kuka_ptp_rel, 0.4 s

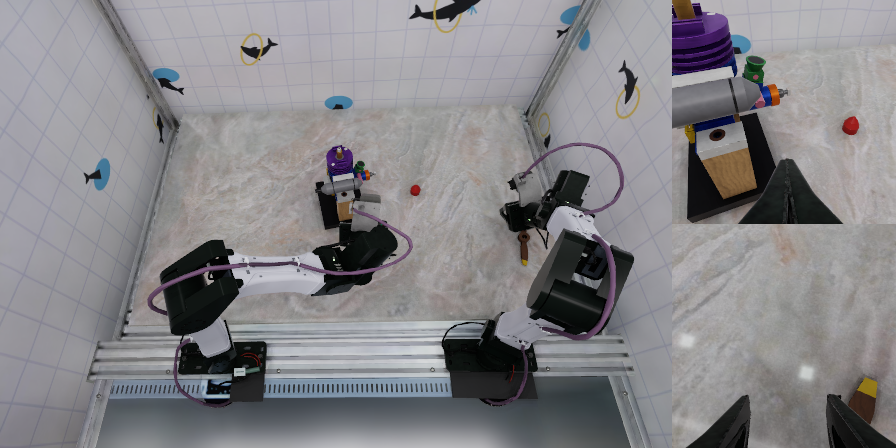R joints -26 87 47 -20 -24 -35, 342 -404 78, 60 15 -78, 25 -97 0, 40. L joints -68 98 56 10 -55 -27, 289 -35 178, 95 -14 -29, -15 -99 1, 0. Camera -174 2 945, 49 4 -87, 0 -100 -4

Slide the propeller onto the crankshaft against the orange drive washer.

R: PTP_REL {A1 -4.36, A2 -6.14, A3 -4.45, A4 -3.11, A5 7.27, A6 7.82}
R: GRIP(40.3)
